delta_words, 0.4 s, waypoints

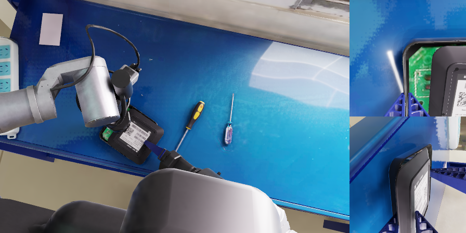R -63 1111 111, -74 43 51, -36 -90 24, 17. L -158 1115 175, -1 100 0, 82 1 -57, 6. Camera 1139, 0 99 16, 100 0 0

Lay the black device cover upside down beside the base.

R right 1 up 2 near 1 tipaway 0 close 17 L right 1 tipaway 0 close 6
